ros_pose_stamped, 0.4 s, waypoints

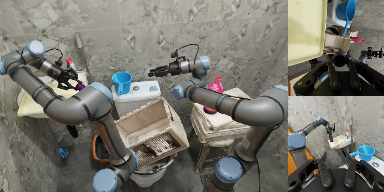R 466 34 1096, 16 96 -25, 91 -24 -35, 70. L 482 445 1027, -12 -74 -66, 26 -66 70, 45. Camera -443 165 1761, 73 -8 -67, -11 -99 0
right_pose: {position: {x: 0.4655, y: 0.0338, z: 1.0957}, orientation: {x: -0.687, y: -0.392, z: -0.385, w: 0.475}}
right_gripper: {position: 0.0698}
left_pose: {position: {x: 0.4818, y: 0.4450, z: 1.0266}, orientation: {x: 0.905, y: 0.099, z: -0.108, w: 0.399}}
left_gripper: {position: 0.0449}

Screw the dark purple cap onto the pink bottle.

right_pose: {position: {x: 0.4501, y: 0.0830, z: 1.0923}, orientation: {x: -0.484, y: -0.517, z: -0.477, w: 0.521}}
right_gripper: {position: 0.0702}
left_pose: {position: {x: 0.4599, y: 0.2849, z: 1.0649}, orientation: {x: 0.792, y: 0.016, z: -0.051, w: 0.609}}
left_gripper: {position: 0.0044}
